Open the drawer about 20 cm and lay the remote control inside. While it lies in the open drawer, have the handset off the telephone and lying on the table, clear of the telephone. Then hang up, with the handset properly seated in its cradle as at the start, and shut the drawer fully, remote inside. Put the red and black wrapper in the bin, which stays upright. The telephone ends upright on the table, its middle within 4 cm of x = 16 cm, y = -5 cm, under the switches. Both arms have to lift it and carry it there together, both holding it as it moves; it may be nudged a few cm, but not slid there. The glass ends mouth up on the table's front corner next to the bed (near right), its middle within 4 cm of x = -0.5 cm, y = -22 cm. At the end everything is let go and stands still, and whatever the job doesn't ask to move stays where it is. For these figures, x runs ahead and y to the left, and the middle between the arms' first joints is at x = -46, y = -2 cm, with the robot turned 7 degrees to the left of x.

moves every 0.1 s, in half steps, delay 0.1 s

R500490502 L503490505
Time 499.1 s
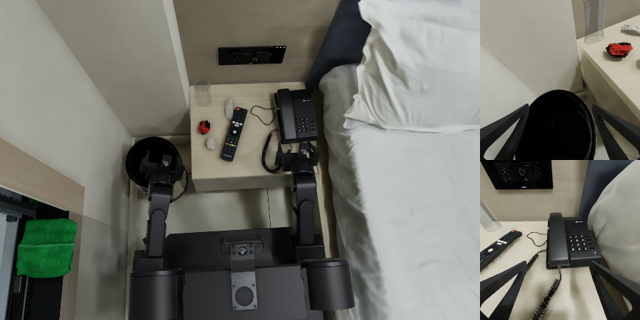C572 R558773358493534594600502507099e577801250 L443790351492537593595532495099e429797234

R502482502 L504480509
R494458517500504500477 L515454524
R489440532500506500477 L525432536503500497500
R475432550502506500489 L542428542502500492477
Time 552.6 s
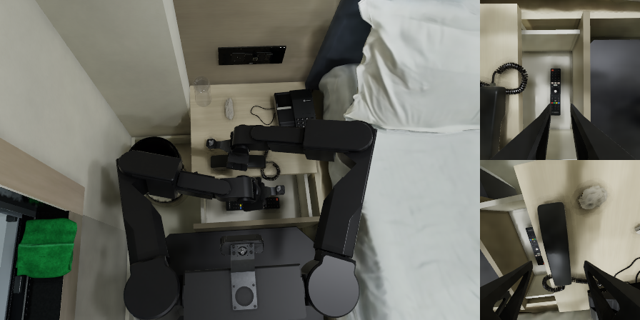C572 R510777344493600500514501599088e583695330 L530781308540592503506500400030e434731322

R561470550503534503500 L503496515500492498500
R550490535502524500500 L502496511498494498500
R549496537500526500500 L505492524499488496500
R556496545500530502500 L509488543502478492500
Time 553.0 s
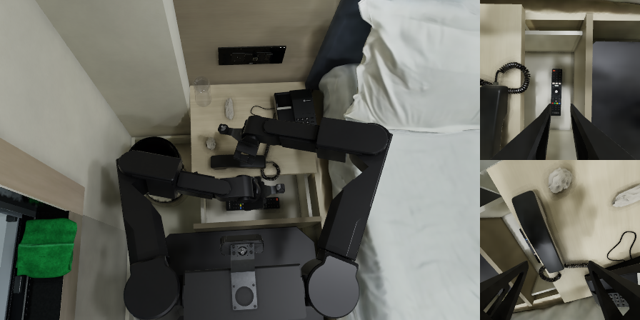C572 R517773351492600503531499595095e590693327 L531781310541591505509501400030e434731322

R558496545502530500500 L507492541501480494500
R565496549502532500500 L508492547499476494500
R561498548500532502500 L512488558500470490500
R556498543500530502500 L512490550500474492500
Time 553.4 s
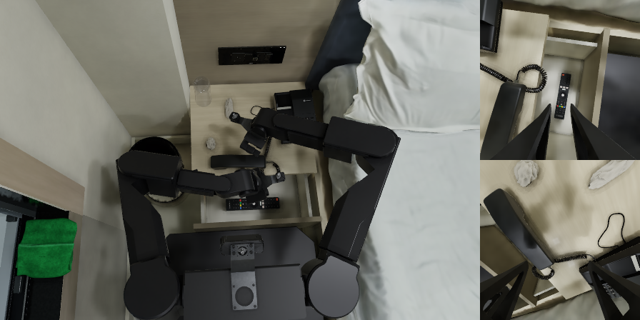C572 R525772359492600505548499588095e595693326 L532778319544589513525502403030e434731322

R563498547502532500500 L511496545500474492500
R563498547502534502500 L514494550498470489500
R555498541500528502500 L511496545498476491500
R562500544500530502500 L511500543496476491500
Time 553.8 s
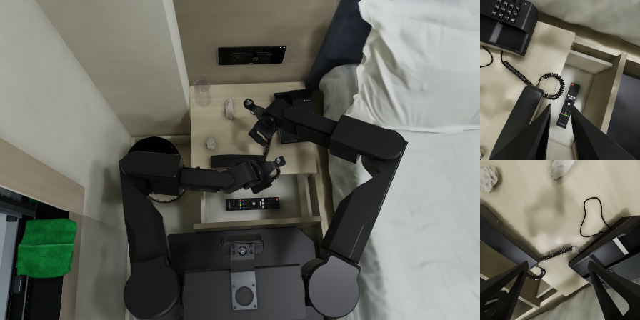C572 R535771367493599508564498577095e598693324 L535775328546586523542501409030e436733322

R563502549500534502500 L512504548494470489500
R556502541500530502500 L510506537494476490500
R560502542502530502500 L511508535492476488500
R564502545502534502500 L511508541491472486500
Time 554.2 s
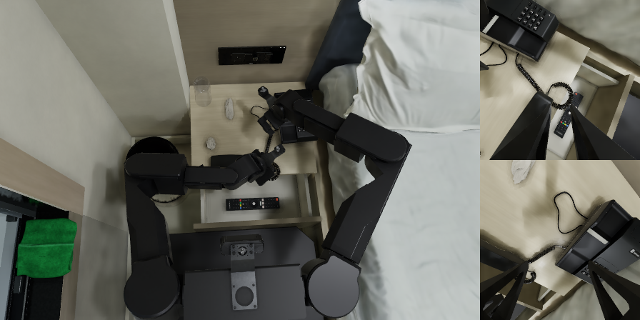C572 R543771376494599510577498564095e601694323 L537774336548583529556496417030e438736322

R559502540500530502500 L509512535490478488500
R563502540500530502500 L509512535490476488500
R566502545500534502500 L507512541489470485500
R559502540500530502500 L510512531488478487500
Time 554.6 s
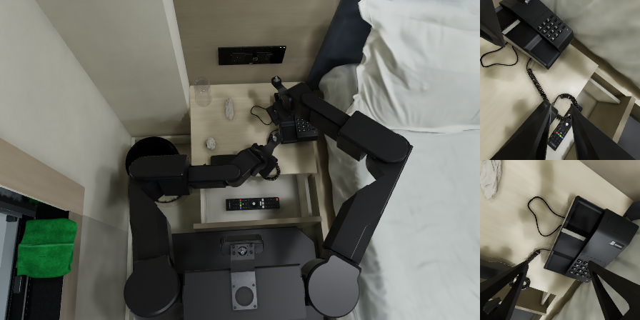C572 R552771384496599512587498549095e602695323 L539774344551579535569488428030e440741320

R564508537500534502500 L512514531487476487500
R568512533500538502500 L511514543487468485500
R556512523500528502500 L510514529488478489500
R550516513500524502500 L508516528488478489500
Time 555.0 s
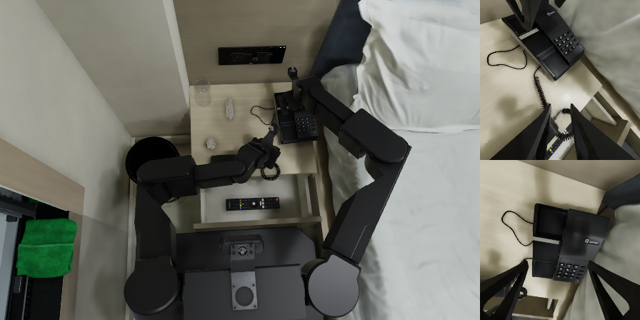C572 R562772391498599513595498530095e602697323 L542774351552575541578478441030e445747319

R553518510500528502500 L507514541487468483500
R550520505500526502500 L514518548484464480500
R543516499500518502500 L517522545482466480500
R525508497498510502500 L514520548483466482500
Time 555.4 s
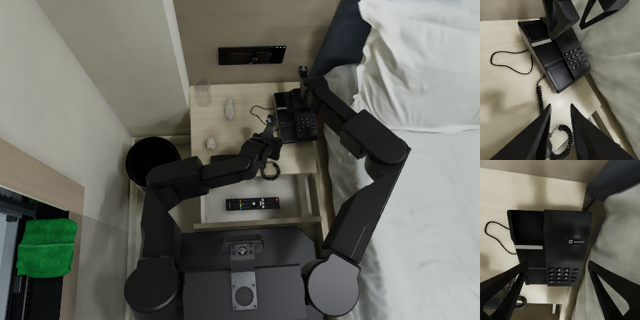C572 R568775393500599514599498516095e603699323 L545774359551571548585466459030e451752318

R517504498 L511522545485468484500
R513502499 L508522528486478489500
R511502498 L506526520488484491500
R511504498 L504526519490486492500
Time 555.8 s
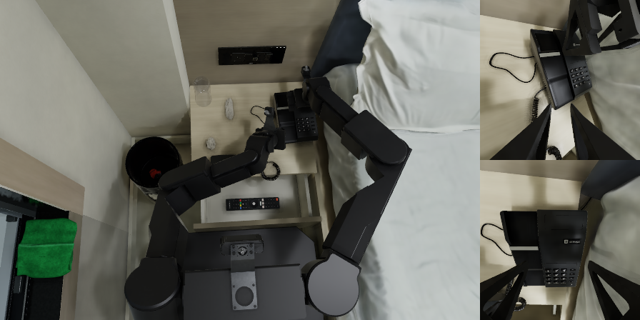C572 R569775393500599514599498514095e603699322 L548774367549569553587456477030e458757316

R511502498 L505528515489488494500
R511502498 L506528511489490495500
R509502498 L502524509491492496500
R507502497 L503526507493494496500
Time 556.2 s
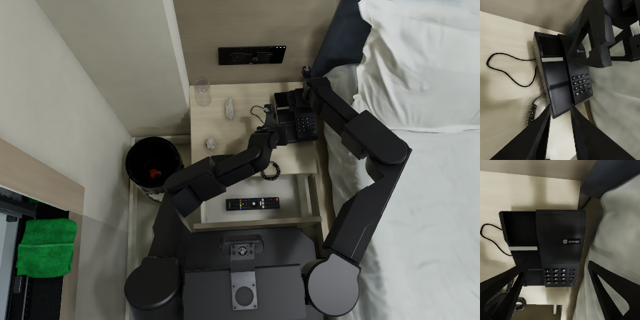C572 R570775393500599514599499513095e604699322 L549775371548568555586452483030e462758315

L503528503493496496500
L505530503490496498500e506502499
L505526503492496498500e504496501
L499518504
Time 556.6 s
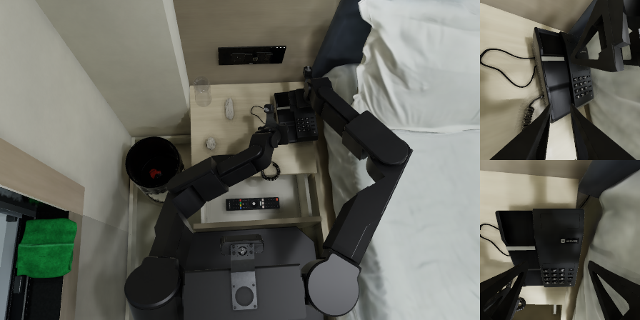C572 R571775393500599513599499512095e604699322 L550778372548568555586450487030e464759314

L498512500
L500508500
L500508500
L500508500
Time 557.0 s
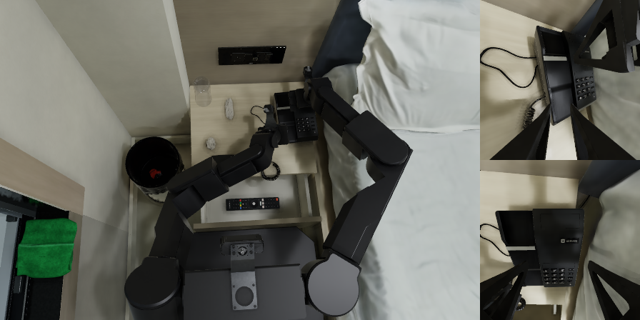C572 R571775393500599513599499512095e604699322 L550779372547569555586450488030e464759314

L498506500
hold
hold
hold
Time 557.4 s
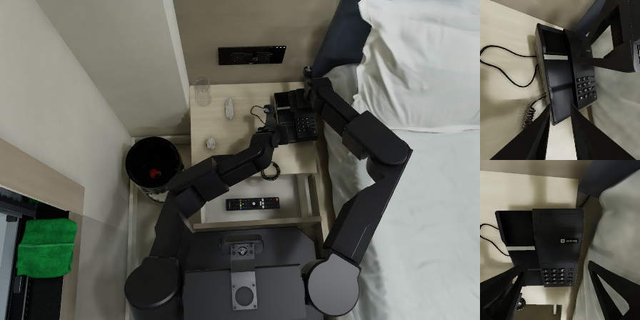C572 R571775393500599513599499512095e604700322 L550780372547569555586450489030e464759314

R500506500 L500506502
R502510500 L499510504
R502524498500498502500 L499518506
R502532500 L499526506
R506524499 L497522503
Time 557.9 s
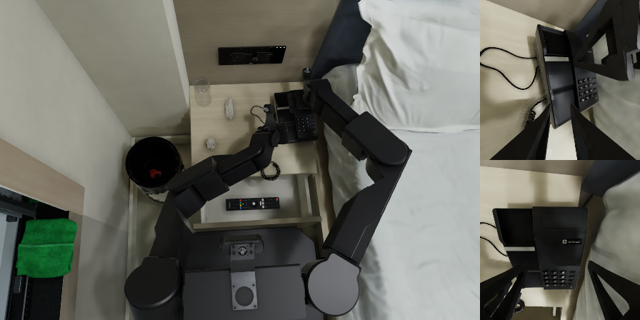C572 R570778392499599513599500514095e604701322 L550781374547569555586450488030e464759314

R506520501 L498524500
R503516505 L501526496e496502499
R502520502 L499530496e496502499
R500518502 L494524501
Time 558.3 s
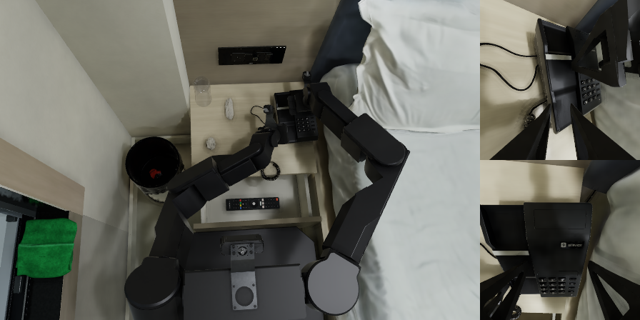C572 R571782392498599513599500513095e604703323 L551784374548569555585449488030e464759314

R499514504 L489522504
R498518502 L489524504
R500520502 L490526500
R500520500 L490526498
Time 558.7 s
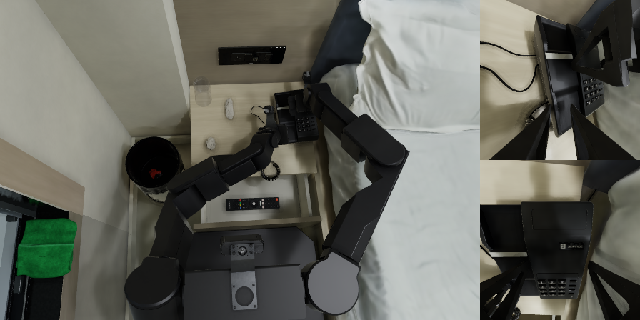C572 R571783393498599513599501513095e604704323 L551785374548568555586450487030e464759314

R500520500 L488526497
R500518500500500498465 L490520498
R500518500500500498465 L490516498e494498501
R507516495499500496477 L490516498e493498503
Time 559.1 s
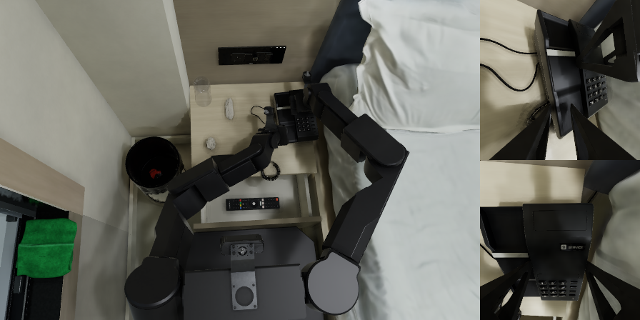C572 R571783393496599514599502513082e604704322 L551787374548568555585449488030e464760314

R501516496499498496481 L488512499
R499516496499498496481 L487508503
R499516496499498496481 L489506504
R499516496 L489506504500498502470
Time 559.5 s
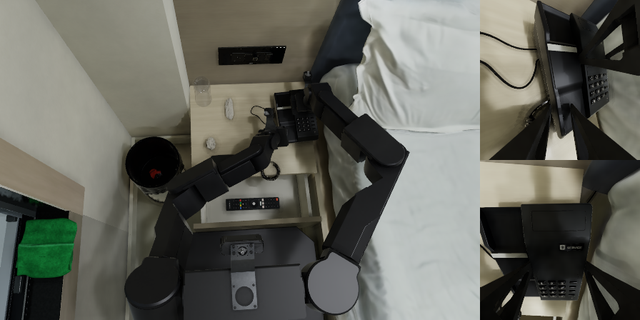C572 R571783393496599514599502512081e605704322 L552788373549569554585449488030e464760314

R499516496 L489506504500498502470
R499516496 L491506504500498502472
R499516496 L491506504500498502473
R499516496 L491506502500498502473
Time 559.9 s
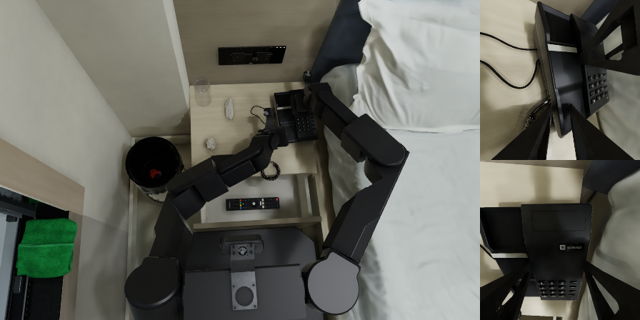C572 R571783393496599514599502512081e605704322 L552788373549569554585449488028e463760314

R499516496 L491506502500498502473
R499516496 L493506503
R501516496 L493506505
R503516495 L495506505
R503516495 L495504505
R501516496 L493504505
R499516496 L495506503
R503516495 L495506503
R503514495 L495506503
R501516496 L495504505
R501516496 L495504505
R503516497 L495506503
R503516495 L495506503
R503516495 L495506505
R503516495 L491500504
R501516496 L487496503
R501516496 L487496501
R501516494 L491500502498498502480
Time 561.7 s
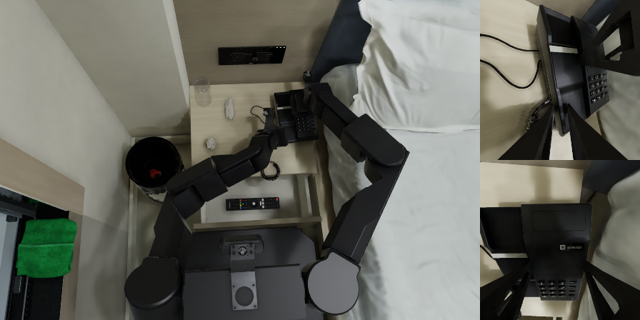C572 R571783393497599514599502512081e605704322 L551787373548569555586450488021e463760314

R503514495 L493500503498498500481
R503514495 L494502501498498500481
R503514495 L493502503498498500481
R503514495 L493500503
R503514495 L493500503
R503514495 L493500503
R503514495 L493500503
R503514495 L493500503
R503514495 L493500503
R503514495 L493500503
R503514495 L493500503
R503502495 L493498503
R503492495 L493494503
R503484497 L494488501
R500476498 L494482501
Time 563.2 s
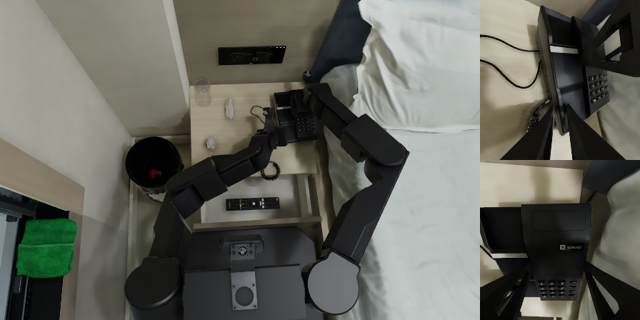C572 R571783393497599514599501512081e605704322 L550787373547569554586450488019e463759314

R502466500 L495472503
R502454502 L499462506
R505448507 L498458508
R504448509 L500458510
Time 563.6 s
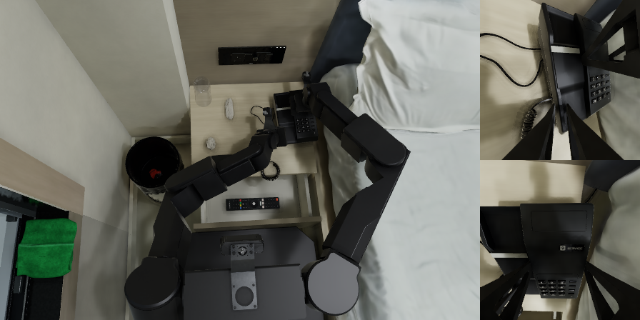C572 R570781392498599513599500513080e605703322 L550786372546571553587451490017e462758315

R507458508 L503466507e493476513
R507464506 L503472505e493478513
R507468506 L503472507506502499490
R509470506 L505476505
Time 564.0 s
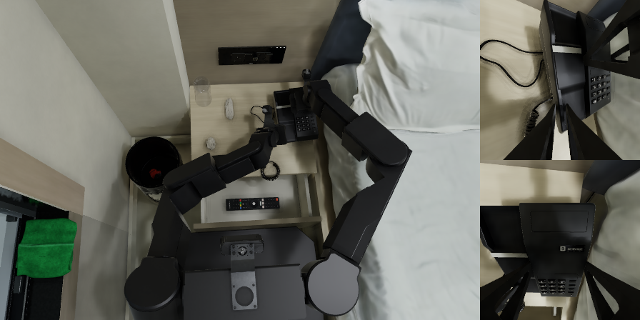C572 R570778392498599513599500513080e605701322 L549783373546571553587451490016e462755317

R509472506 L505478505
R509472506 L505478505
R509476506 L503480505
R507484506 L502488502
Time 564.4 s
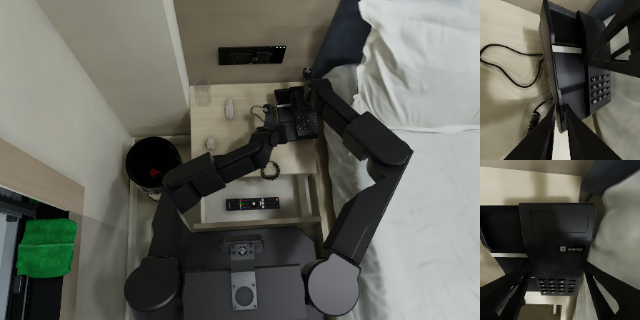C572 R570776392498599513599500514080e605700322 L549781373547570554587451489016e461754317

R505492503 L502494500
R505496503
R503496503
R504498501
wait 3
R496500501 L494500501
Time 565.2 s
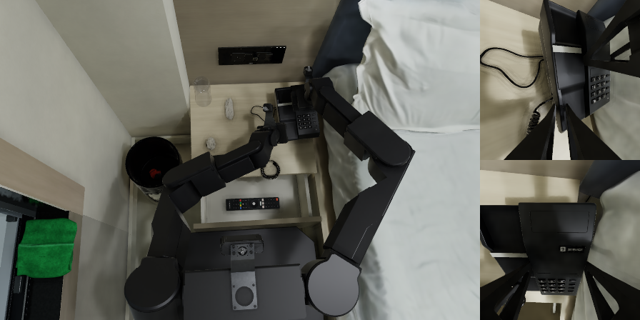C572 R571774392498599514599500514080e605699322 L550780373547570554586451488016e461754317

R491500502 L487500501
R473500502500502500490 L471500504
R456502505 L454500506
R435502508500500500490 L437502509500502500491
R426502508 L428504509500502500491
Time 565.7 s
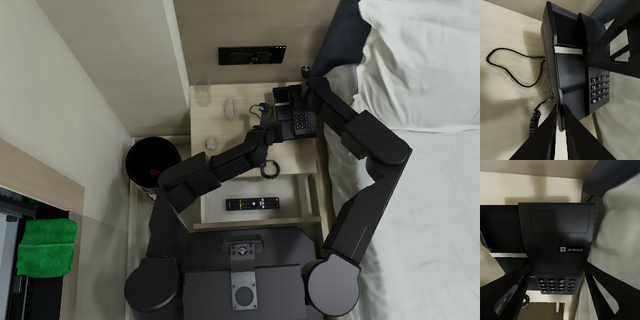C572 R567774392499599513599499511080e603699323 L545780374548569554586450487010e456754317

R423504508500502502490 L425504508500502502491
R425506506 L426506508
R425508506 L426506508500502502491
R425506506500502502490 L425506508
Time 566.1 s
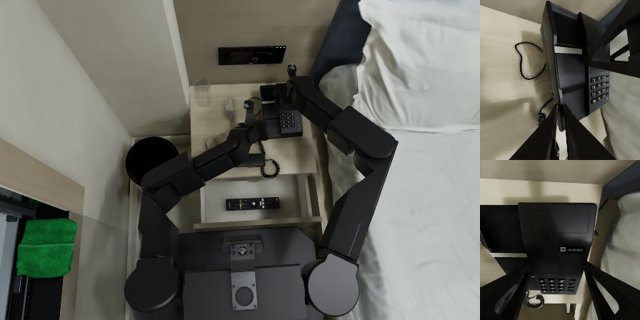C572 R555774393499599513600499510080e595699327 L532780375550569553585450485010e444753316

R425508504 L425508508
R427512504 L429510507498500502491
R442524504500502502490 L443518506
R453536500 L454524506
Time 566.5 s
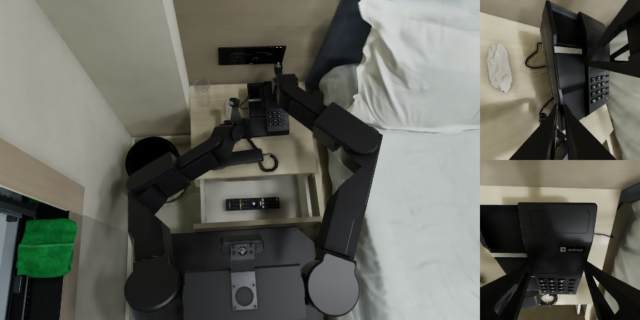C572 R543773395499599514600500508080e586700330 L520779377550569552585451483010e434753313

R472546496 L473532502498500500491
R482552496 L484536500
R489546495 L491532502
R490540498 L491526502
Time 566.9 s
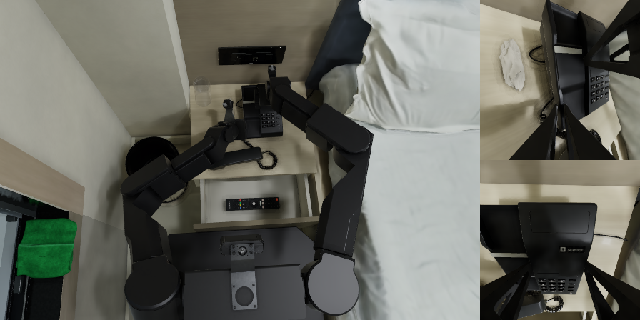C572 R539779395499599514600500508080e583703331 L516785377551569551585450483010e430754311

R490532498 L493520503
R490530498 L493520503
R489530495 L493520503
R489530495 L494520501
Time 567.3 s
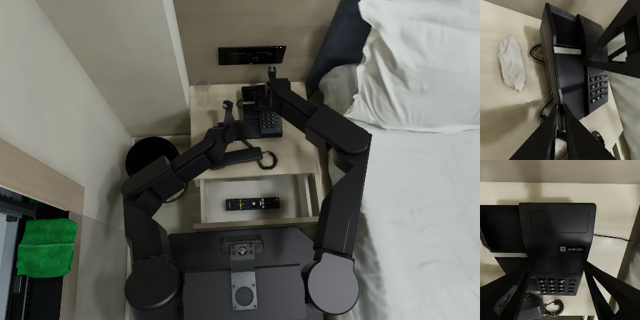C572 R539780395498599514600501507080e583705331 L516786377551568552585450483011e430755311

R489528494 L492520500497498503521
R489526494 L492520500497498503521
R487526493 L494520499497500503517
R485524493 L508512493
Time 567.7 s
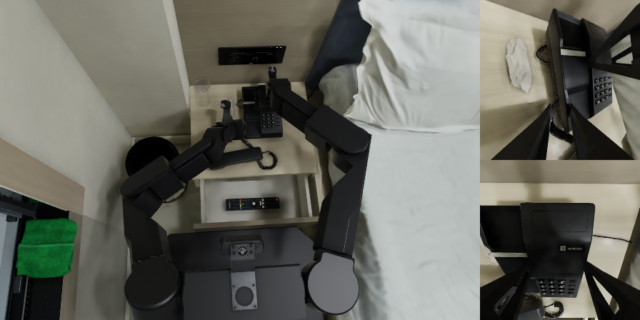C572 R540781396498599514600501507081e583705331 L515787379550569552585450484029e430755310

R486520491 L508510493
R490516492 L508508493
R490514492 L508508493
R490512492496498499517 L508508493
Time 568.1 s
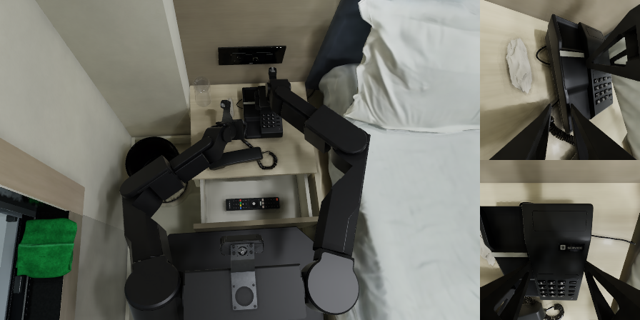C572 R540782396498599515600501506081e582706331 L514787379550569553585451484030e429755310

R490510492498498500517 L508506493
R489510494498498500514 L505508495
R483510492 L505506495
R483510494 L503506495
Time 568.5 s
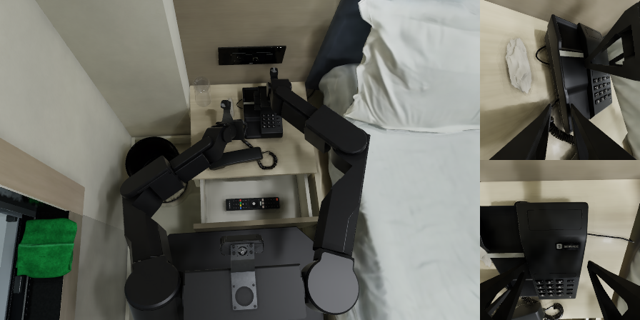C572 R541783396500599513600500504093e582706331 L515787379550569552585451484030e430755310

R483508494 L503504497
R483504494 L501492496
R483500494 L499480496
R483484494 L496452491502500502500
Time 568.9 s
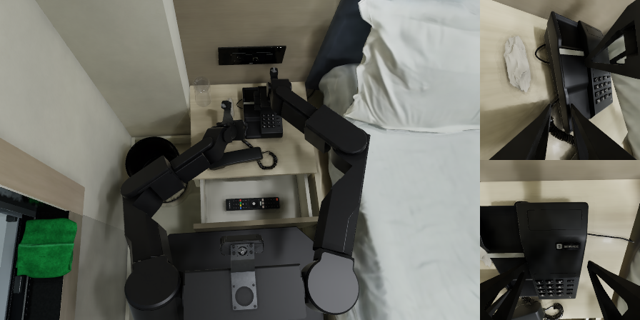C572 R541783396500599513600500504093e582706331 L515787378550570552586451484030e430755311

R483470494 L492424490505502503500
R482450496 L487412487516508512540
R485432501 L480402487525510518540
R490422508505496503500 L480414477528514523540
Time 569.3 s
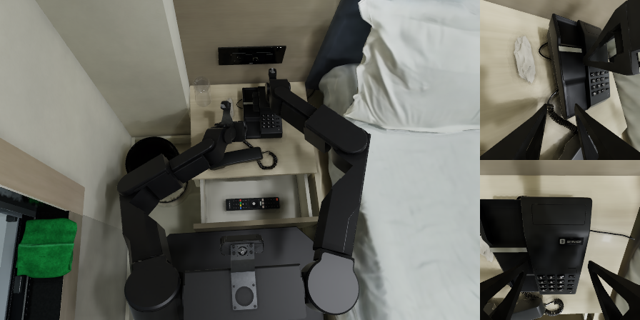C572 R540780394500599512600499506095e582704331 L512782374544574552589458484053e428751312

R494430507 L483430467529518527537
R495448503 L483444467525516526525
R497460503 L486446472522514521511
R501466504 L490448479521512517500
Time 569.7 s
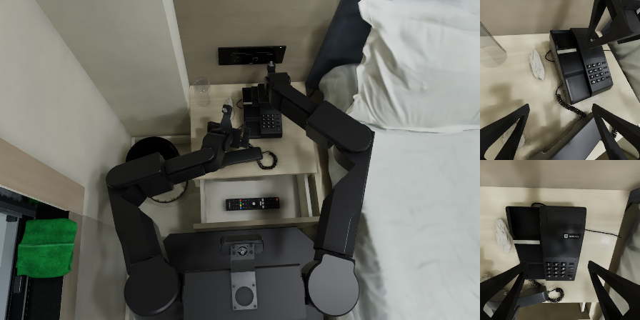C572 R538772394500599513600499508095e582699331 L507775369533574559594479473099e423741315

R502470502 L497458487514510509500
R502474502 L496462489511508506500
R502476502 L493462492513506507500
R503478505 L493456492515508507500
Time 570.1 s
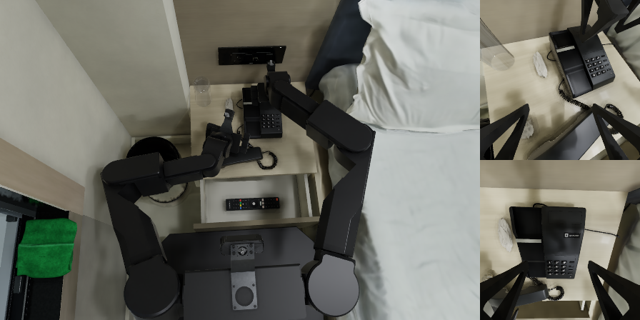C572 R538770394500599513600499508095e582698331 L505773366529573561594489468099e422735316

R503478505 L494458490513508507500
R505482505 L495460493513506507500
R504490501 L497462493511506505500
L497462493511506505500e492478500
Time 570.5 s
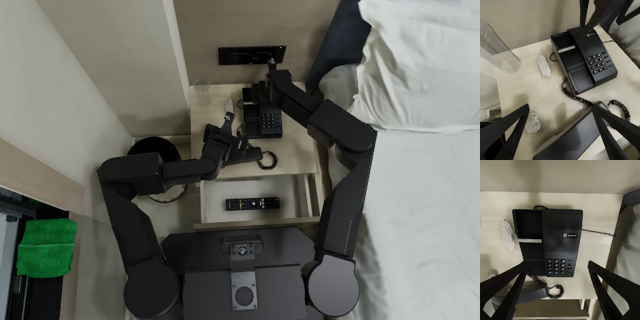C572 R538768395499599514600500508095e583697330 L504772364526572564594497466099e422732317

Re494492501 L497464495510504502500
Re494492501 L500470498506504499500
R503496505 L502470500507504497500
L502470502507504497500
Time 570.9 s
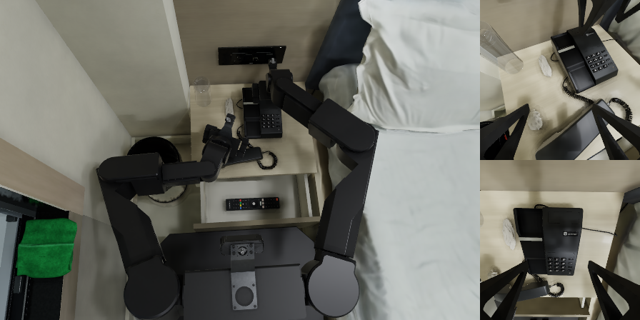C572 R538767394498599513600501507095e583696330 L503771363525572565594500465099e421731317

R498504500 L502470502505504497500
R498504500 L502470502505502497500
L502476502
L504484501
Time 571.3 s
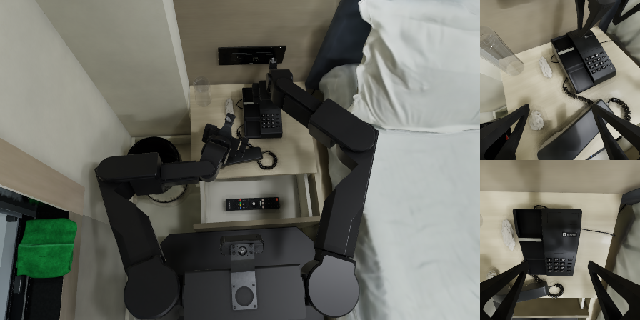C572 R539767395499599514600500508095e583696330 L503769363525571566593501464099e421730317

L502492500
L500496500
hold
hold
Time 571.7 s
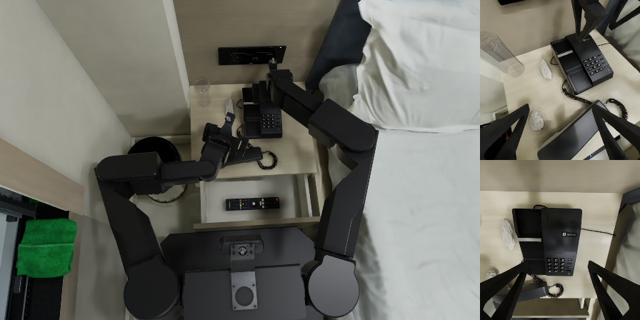C572 R539768394499599513600500508095e583696330 L503767363526570567593500463099e421729317

hold
L505500497500502498500e500504498
L521500486501508494500e501522496
L541504470501514488500e505550489
L561508454502520480500e508580481
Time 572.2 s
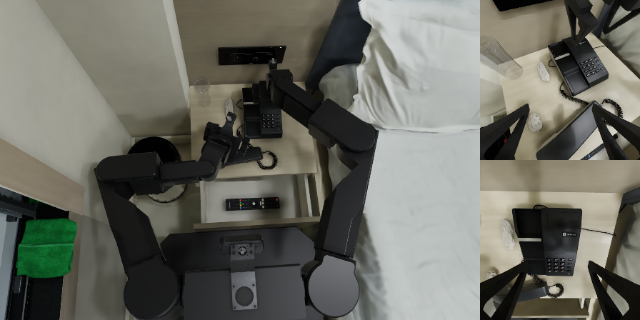C572 R539768394499599513600500508095e583696330 L505765363530568567592498460099e421732316

L575510437499526475500e515604470
L581494428504528470500e521618460
L574480426508524465500e525630444
L556476424508520463500e527638426
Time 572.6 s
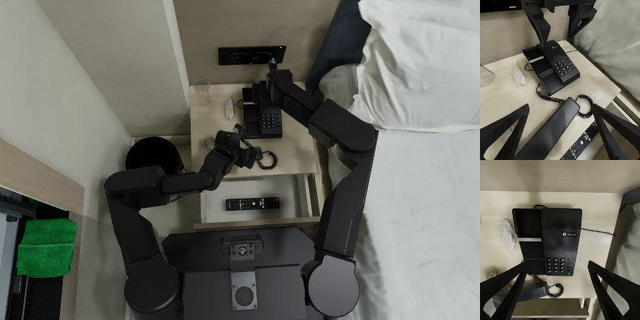C572 R539768394499599513600500508095e583696330 L517764353551558563583486445099e422750309

L534474430510512463500e529642406
L507472438513504468500e531638388
L481478445514496472500e533630368
L455486453515488479500e533618352
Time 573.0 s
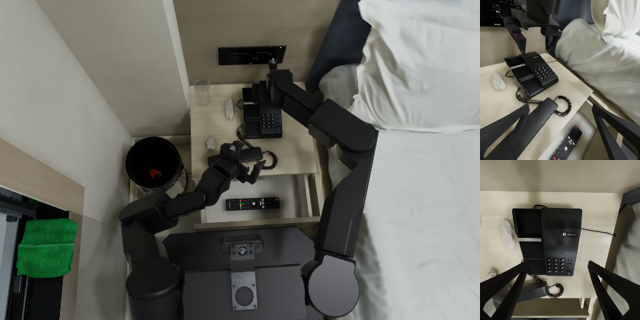C572 R539768394499599513600500507095e583696330 L521758341566538564574477437099e426776290

L432504456511480486500e534602337
L417518457510474494500e535582330
L407532455505470503500e538564328
L404540452500468510500e538544334
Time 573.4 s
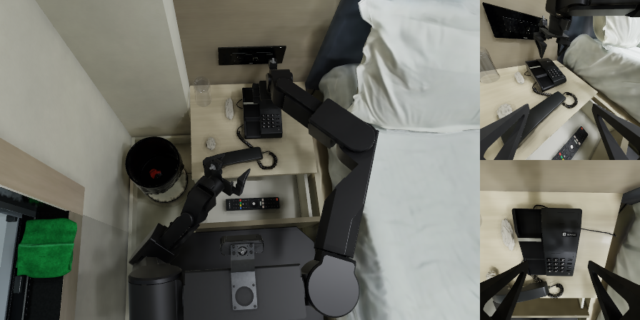C572 R539768394499599513600500507095e583696330 L506760333558528577582481446099e431794259

L407546449497468516500e539526343
L411546448494472519500e536512356
L421548448490476518500e532502374
L432538456492478519500e529494398
